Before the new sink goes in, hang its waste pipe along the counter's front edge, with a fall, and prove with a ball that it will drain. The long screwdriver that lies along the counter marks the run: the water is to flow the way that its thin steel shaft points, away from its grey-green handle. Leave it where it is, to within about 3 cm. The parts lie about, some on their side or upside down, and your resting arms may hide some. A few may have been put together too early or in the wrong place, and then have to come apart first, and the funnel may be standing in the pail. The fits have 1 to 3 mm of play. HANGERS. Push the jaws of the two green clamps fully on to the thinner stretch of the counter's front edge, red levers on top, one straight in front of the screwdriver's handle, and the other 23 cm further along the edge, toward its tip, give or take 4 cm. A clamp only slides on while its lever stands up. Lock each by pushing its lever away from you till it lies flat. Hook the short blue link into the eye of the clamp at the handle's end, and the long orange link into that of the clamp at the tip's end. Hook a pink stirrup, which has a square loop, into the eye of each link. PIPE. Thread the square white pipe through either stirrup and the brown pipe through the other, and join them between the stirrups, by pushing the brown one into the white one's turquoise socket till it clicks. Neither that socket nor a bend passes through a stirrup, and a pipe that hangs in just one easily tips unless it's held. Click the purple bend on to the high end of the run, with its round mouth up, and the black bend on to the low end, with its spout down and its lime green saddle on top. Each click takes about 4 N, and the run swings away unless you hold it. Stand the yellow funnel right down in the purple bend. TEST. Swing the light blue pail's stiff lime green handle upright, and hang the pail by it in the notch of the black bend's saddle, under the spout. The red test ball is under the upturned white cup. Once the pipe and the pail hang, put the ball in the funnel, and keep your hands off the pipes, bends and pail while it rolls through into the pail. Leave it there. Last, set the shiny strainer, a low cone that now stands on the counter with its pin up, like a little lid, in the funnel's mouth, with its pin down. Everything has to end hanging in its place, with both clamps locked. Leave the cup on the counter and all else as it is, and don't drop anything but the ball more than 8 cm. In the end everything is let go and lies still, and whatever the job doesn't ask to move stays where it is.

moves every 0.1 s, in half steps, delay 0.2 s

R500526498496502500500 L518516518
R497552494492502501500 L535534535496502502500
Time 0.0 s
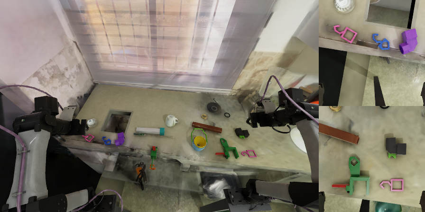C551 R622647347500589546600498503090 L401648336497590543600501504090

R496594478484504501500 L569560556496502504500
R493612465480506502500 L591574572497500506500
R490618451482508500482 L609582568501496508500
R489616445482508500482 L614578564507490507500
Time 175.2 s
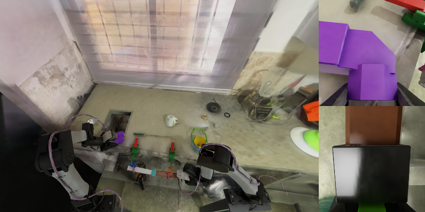C551 R543764309466592518509484598032 L430713351569567527537501407039

L491474515532530587490
L477486512531526596490
L463488509529524602490
L453486510530522604490
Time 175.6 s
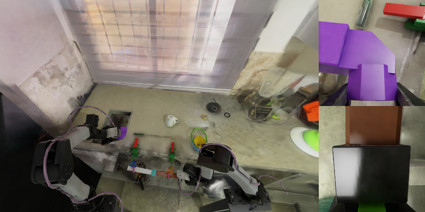C551 R543764309466592518509484598032 L434704355548583530512527404039

L444484507528520608490
L438482506528518610490
L436482500528518610490
L435486496530516610490
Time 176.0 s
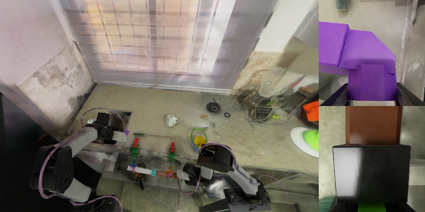C551 R543764309466592518509484598032 L432704355516593534485536408039

L440490497531514602490
L446488507535512593490
L455490516534506569490
L462498522531502549490
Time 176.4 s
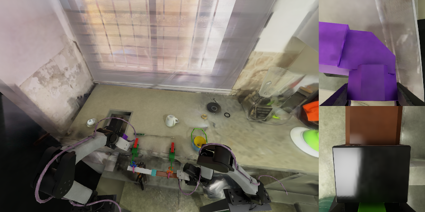C551 R543764309466592518509484598032 L427707351475587543451527417039

L468506523525496532490
L476512520520496522490
L482502518517496514490
L483500508511496513490
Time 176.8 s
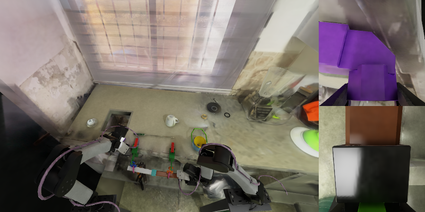C551 R543764309466592518509484598032 L425709352464578550445525421039

L484500499507496511490
L484500497505496512490
L484500495505496512490
L484500495505496510490
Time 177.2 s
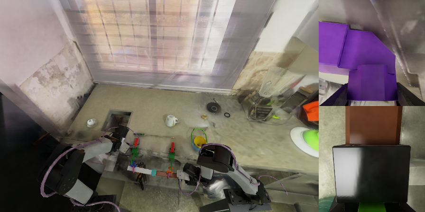C551 R543764309466592518509484598032 L425709354462576553445528422039

L484498495503496510490
L486498497501496508490
L490498497
L494498499
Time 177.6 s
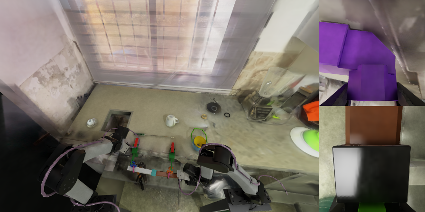C551 R543764309466592518509484598032 L423709354459573554445528421039

hold
hold
hold
hold
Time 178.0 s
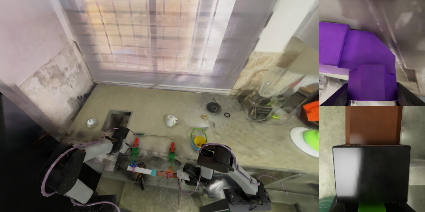C551 R543764309466592518509484598032 L422709354458573554445527421039

hold
L502500500500502498520
L502500500500502498520
L502500500500502498514
hold
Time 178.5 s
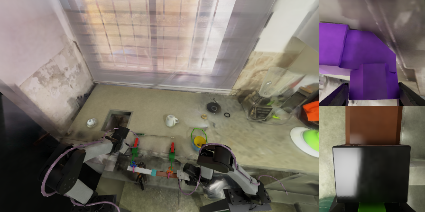C551 R543764309466592518509484598032 L422709354457573554444526421057

hold
hold
L504498502
L504498502
L515478489
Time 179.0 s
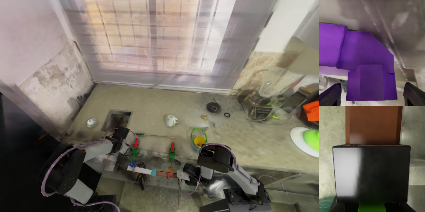C551 R543764309466592518509484598032 L422709353457573554444526421057

L524460476
L525442464503492486500
L520432460506482475500
L501450470506466451500
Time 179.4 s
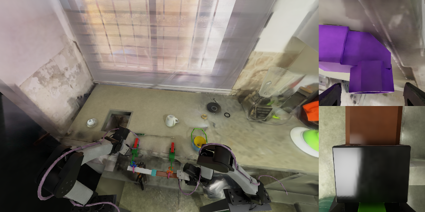C551 R543764309466592518509484598032 L424706351459574554443526422057

L490472477504456433500
L484498481499450422500
L482510484498446416500
L494516482498448412505
